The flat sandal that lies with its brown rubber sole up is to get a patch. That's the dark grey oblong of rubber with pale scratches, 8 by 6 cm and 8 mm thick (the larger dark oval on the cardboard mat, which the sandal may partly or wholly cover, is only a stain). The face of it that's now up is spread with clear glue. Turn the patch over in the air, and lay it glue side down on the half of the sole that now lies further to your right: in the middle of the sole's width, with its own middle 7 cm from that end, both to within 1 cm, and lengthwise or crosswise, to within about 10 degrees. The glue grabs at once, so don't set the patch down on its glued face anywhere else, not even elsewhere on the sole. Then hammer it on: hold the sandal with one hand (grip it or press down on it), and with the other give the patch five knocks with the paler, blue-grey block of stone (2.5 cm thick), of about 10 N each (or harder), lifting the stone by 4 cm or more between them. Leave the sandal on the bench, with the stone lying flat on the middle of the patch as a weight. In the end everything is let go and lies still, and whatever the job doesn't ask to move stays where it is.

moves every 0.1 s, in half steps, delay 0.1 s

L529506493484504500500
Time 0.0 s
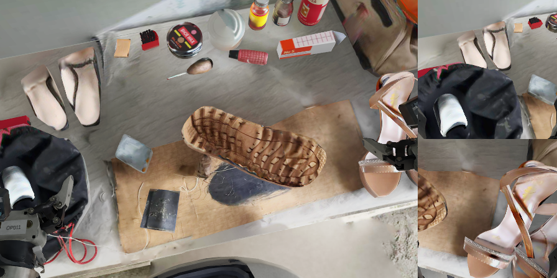C575 R576697312464560571589498546127e588683190 L432686288493525597600501507126e438661147

L558512488470506503500
L572508489472508503500
L571516491474508501500
L559516492480506500500
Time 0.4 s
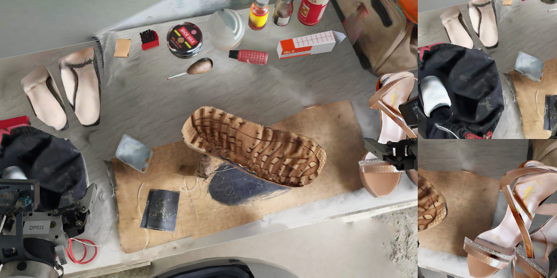C575 R576697312464560571589498546126e588683190 L442690285496544590600505502126e438662149

L557520494480506500500
L559530490474506499500
L555524494480504500500
L553530496480504500500
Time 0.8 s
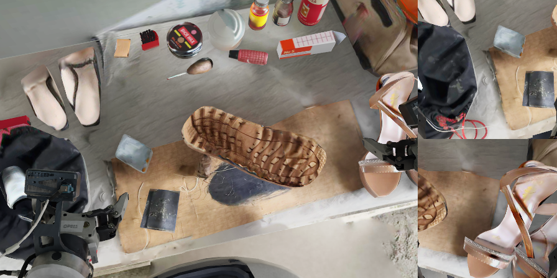C575 R576697312464560571589498546126e588683190 L454697282498560580600506498126e440667155

L557542492474506499500
L551534495478506500500
L549538495478506502500
L549548493476506501500
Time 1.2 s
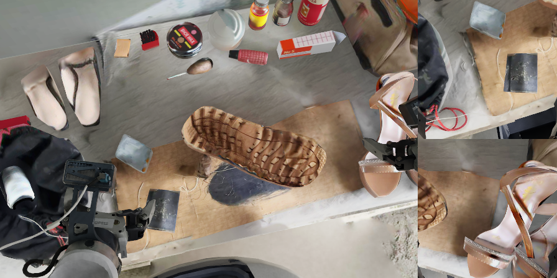C575 R576697312464560571589498546126e588683190 L464706280500574567600506493126e444672162

L545542495478506500500
L539542494478504502500
L535542496480504502500
Re500500500 L522524500488504499500e508510523
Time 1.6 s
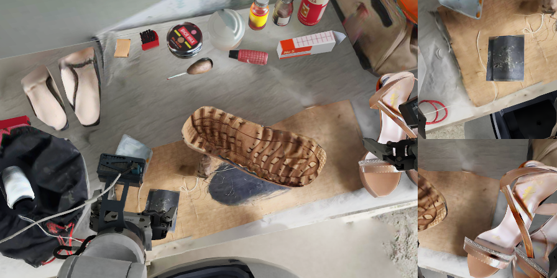C575 R576697312464560571589498546126e588683190 L472716278502584554599505489126e448676169

L516522500490504501500
Re500500500 L510514499494502501500e494506517
L514516499494502501500
L510522499490502501500
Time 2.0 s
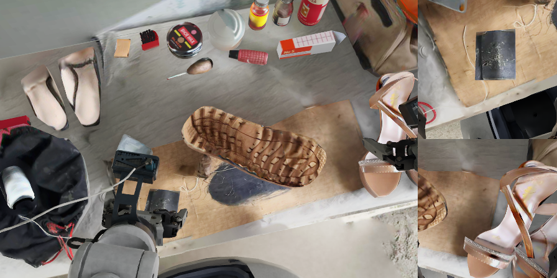C575 R576697312464560571589498546126e588683190 L475719277502587549599505487126e449678174

L510524499486502501500
L506520501488502501500
L504516502492502501500
L504514500492502501500
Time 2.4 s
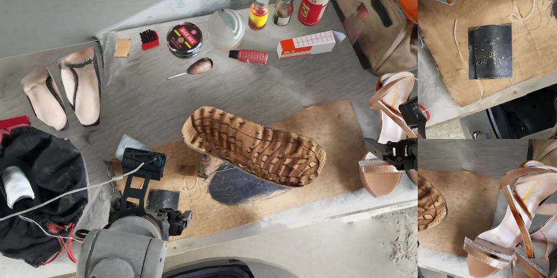C575 R576697312464560571589498546126e588683190 L476723277502591542599505485126e450679177

L506512499492502499500
L504512500492502499500
L502514500492500501500
L502508502
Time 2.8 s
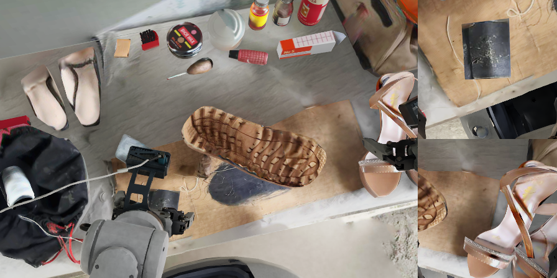C575 R576697312464560571589498546126e588683190 L477726276503593536599504483126e451679180

Le512500499
Le510498497
hold
hold
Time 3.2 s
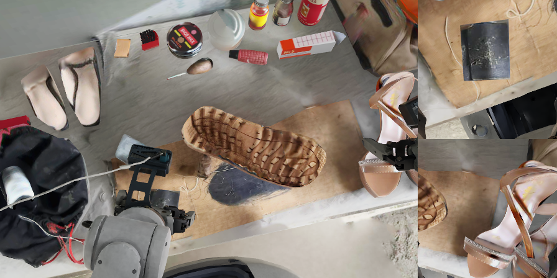C575 R576697312464560571589498546126e588683190 L478727276502593535599504483126e453680181

hold
L500526504500502500465
L499546506500502500465
L498548504500502500477
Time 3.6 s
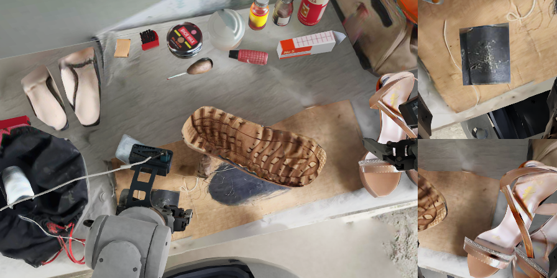C575 R576697312464560571589498546126e588683190 L478730277503593536598504483106e453680181

L496538504500500500494
L496532502e508500499
L498526502e510500501
L500514500
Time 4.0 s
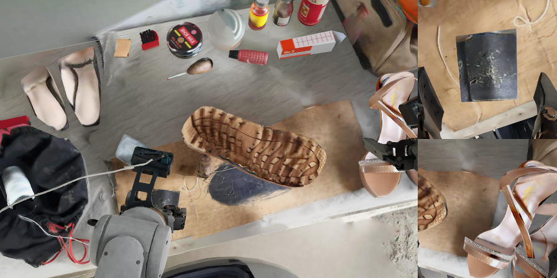C575 R576697312464560571589498546126e588683190 L477738278503593536598504483092e453679180

L500512500
Re500500500 L500508500e487502505
L500510498
L500512502
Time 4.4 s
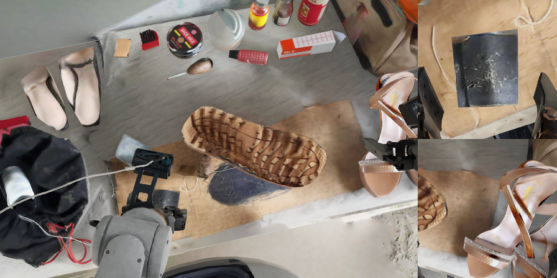C575 R576697312464560571589498546126e588683190 L477740278503593536598503483092e452680180

L502514502
L500514500
L500508500
L498504500
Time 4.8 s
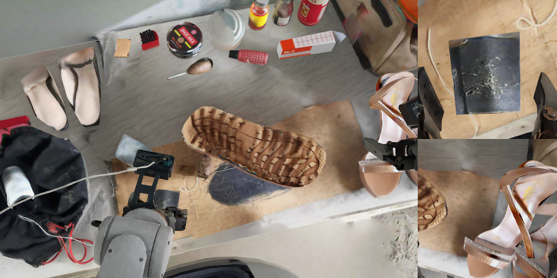C575 R576697312464560571589498546126e588683190 L478742278503593536598504483092e452680181

hold
hold
hold
R488490501495494508480 L500500500500500500460
R476480501488488517480 L500500502500500500460
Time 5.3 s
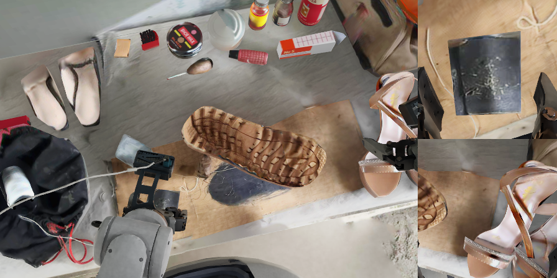C575 R574696311461560569588502548119e590682192 L478742278503593536598504483079e452680181

R471478505488486519488 L498502500500502500460
R465482506488486517500e561484535 L498504496498500502460
R457486506486486517500e567478533 L498486496498500502460
R453490503486484517500 L498468496498500502460
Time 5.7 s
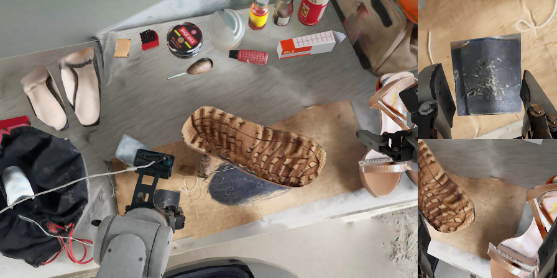C575 R567692312447560560582517555107e598681198 L477742278503593536598504482066e451680180

R453490503486484519500 L503456506515508494490
R453490505486486519500e550476538 L505458509529518489490
R453490505488486517500e557470536 L500460502531520489490e466484444
R454496499486484517500 L502456504531520489490e467482450
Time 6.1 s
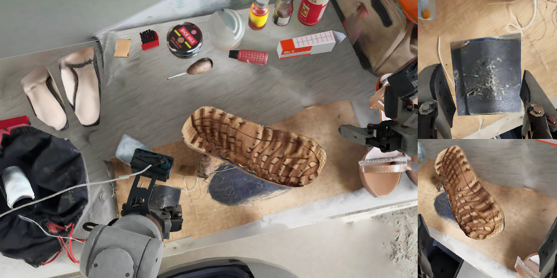C575 R555689312431556546570536562107e608677207 L479733280513586550596501473066e446678175

R454494501486484519500 L503452508531518489490
R453492503486484519500e530480543 L503454510529518489490
R451492505486486519500e534476544 L505454513529520489490
R453498503486486517500 L505454513531520489490
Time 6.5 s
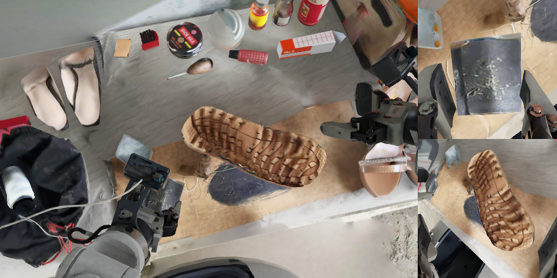C575 R545687312419549533557551564107e613674215 L481722283528571565591501460066e439674167

R452496501486484519500 L505456513531518489490
R454492501486484519500e509490547 L505458513531518489490
R453492503486486517500e509486547 L506456515531520489490
R453496503486486517500 L506460515529520491490
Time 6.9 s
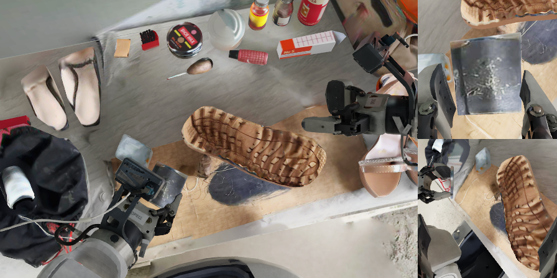C575 R535685312410539519542565564107e613673224 L483711287544550575585504447066e430672165

R450494501486484519500 L506460517529520491490
R450492501488484519500 L506458517531520489490
R449492503488486519500e489496545 L506460519531518489490
R449492503486486521500e493492546 L508462519531518491490
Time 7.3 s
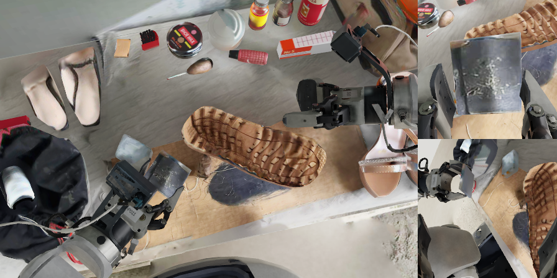C575 R524682311404526505524576561107e610675232 L486701291558527577577510437065e424671168

R454498499486484517500 L510460519531520491490
R452496499486484519500 L512462519531520489490
R450492499486486521500 L512462521531520489490
R450494501486486519500e475498542 L514464520529520489490
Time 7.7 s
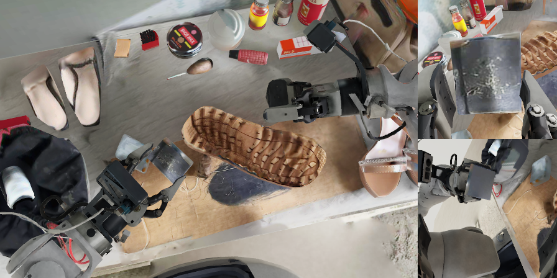C575 R514681310401513492507584554107e605675241 L488692294570504571569520431065e420672175

R450494499488484519500e479492544 L516462522529520491490
R454498497488486517500 L518466522529518491490
R470500497491492509500 L510480515519512494490
R474500497493492507500 L511486513515510496490
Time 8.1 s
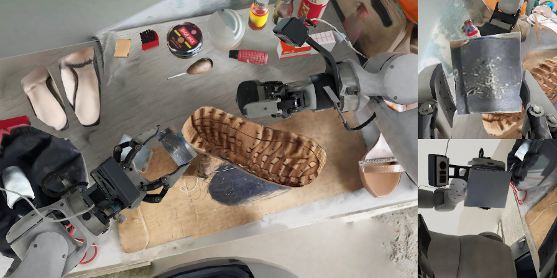C575 R506679310401501483493588547107e600675247 L491685298577487562563529428065e418674184

R474496497493492511500e491490527 L515480514517512494490
R472498495493492511500e495486528 L514480516517510494490
R482506496493492505500 L511486511513508495490
R484502496495494506500 L511492509511508495490
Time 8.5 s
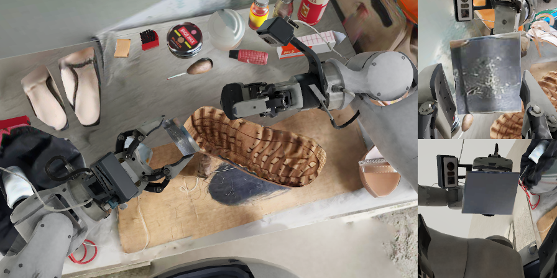C575 R501678309403492478484589542107e597674251 L493681300581477554559534427065e418675192

R485500494495494506500 L511494509512506497490
R486500495495494506500e502488518 L511494509510506497490
R488500497495496506500e506484521 L511494507511506495490
R490504495496496504500 L511494507510506497490
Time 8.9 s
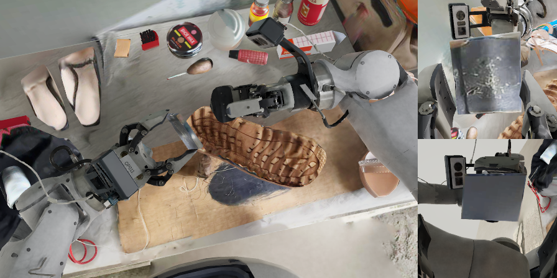C575 R498678308404486474477589538107e595674254 L495679301583469547556539427065e419675198

R490502495495494506500 L511496507510508497490
R492502497498496504500 L508496505506504499490
R496502502e507488511 L506500503
Re511488509 L504498500
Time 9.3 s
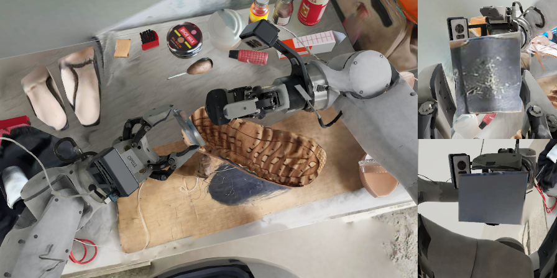C575 R497677307405483473473589536107e594673255 L496678302584467544555542427065e420675202

hold
hold
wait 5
R485500492496500500500
R471502487
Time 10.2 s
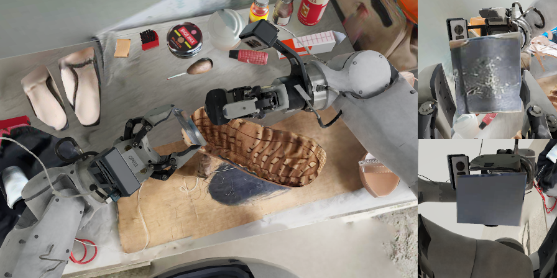C575 R496678307405484473474590536107e595672256 L496678302584467544555542427065e420675202

R468502481496498498500
R474500481494498497500
R479500486e503494506
R481502488e503492508
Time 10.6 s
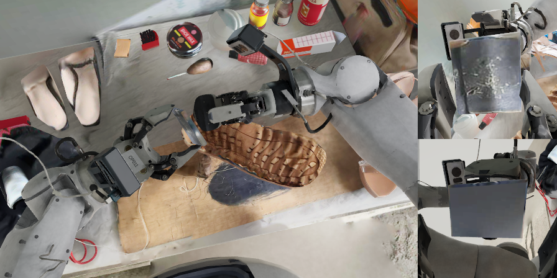C575 R491678305405484474475591532107e595672256 L496678302584467544555542427065e420675202

R489502491498498500500
R491498491
R489498491
R487500489
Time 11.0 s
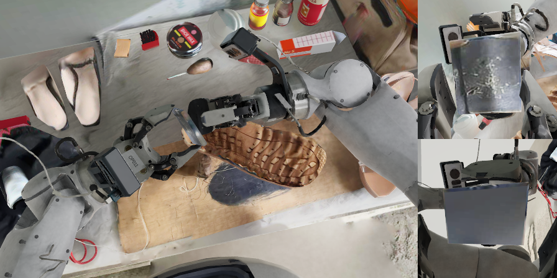C575 R489679304405484474475592532107e595672257 L496678302584467544555542427065e420675202

R487500489
R491500491e503494506
R495500493e505492507
hold
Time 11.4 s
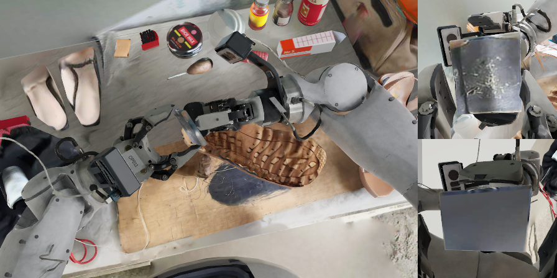C575 R487679302405483474475592531107e595672257 L496678302584467544555542427065e420675202

hold
hold
hold
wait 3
R500498500500500500460
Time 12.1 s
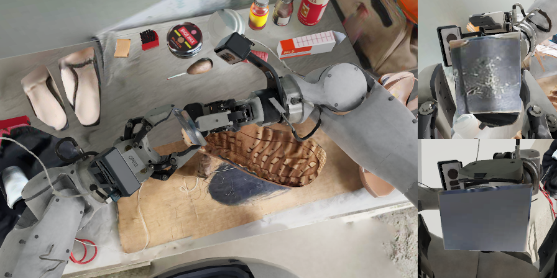C575 R487679302405483473475592531107e595671257 L496678302584467544555542427065e420675202

R500498500500500500460
R500500500500500500460
R500500500500500500460
R500500500500500500460
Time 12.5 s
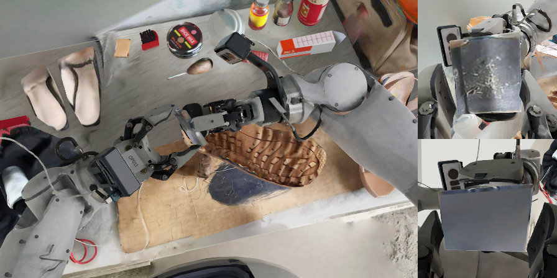C575 R487679302405483473475592531084e595671257 L496678302584467544555542427065e420675202

R500500500500500500460
hold
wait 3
L500502500500500500525
L500502500500500500525
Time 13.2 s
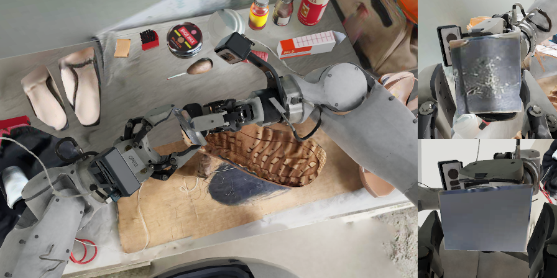C575 R487679302405483473475592531084e595671257 L496678302584467544555542427068e420675202

L500500500500500500520
L500500500500500500505
hold
hold
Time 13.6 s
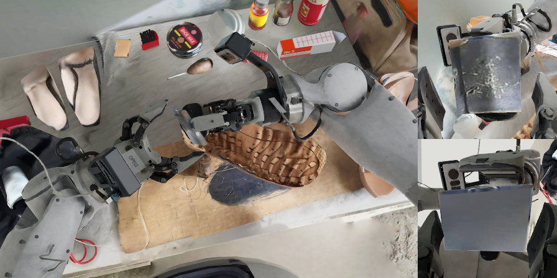C575 R487679302405483473475592531084e596671257 L496678302584467544555542427089e419675201

hold
R516508502511498487490 L481500486
R532516505523496474490 L465500474
R544518507527496471490 L452502477489500509500
R548524501525494472490 L452502481480498518500
R548530499525494470490 L441498486480498520500
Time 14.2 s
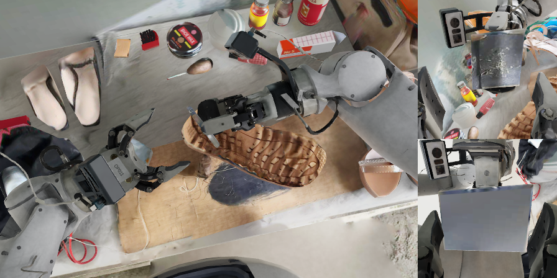C575 R495684302405507469492588547084e603665258 L488679298585476546552539424089e413672196

R548530499527496471490 L437500489478498520500
R548526499527496473490 L432502497478496522500
R546530499525494472490 L432502497478498522500
R547530497525494470490 L432502501478498522500
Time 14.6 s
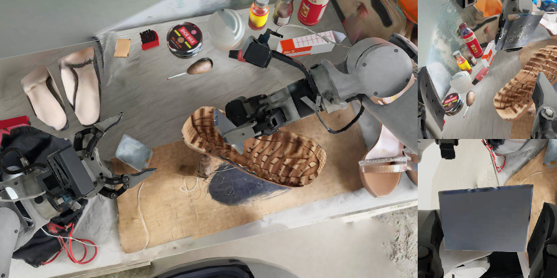C575 R504690302410530470506579561084e609660258 L477680297586494550549533419089e405666190

R547530497525496470490 L433502505480498522500e440446500
R547530497525496472490 L433502505480498522500e433436509
R545532495525494472490 L433508505477498526500
R543534494525494472490 L437508505477498524500
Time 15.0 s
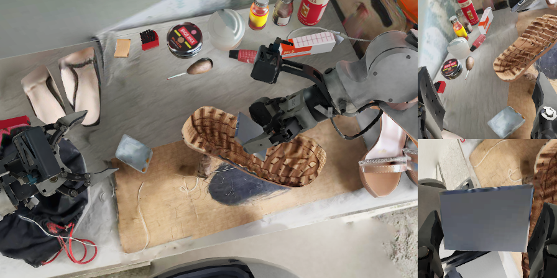C575 R515699302422557476521561577084e616655255 L462683298584520550546525415089e393655191

R543532496525496472490 L434504511480498522500
R543534496525496470490 L434506513480498522500e451430527
R541536494525494470490 L432508513478498522500e450422533
R539538492525494472490 L431518509475498526500
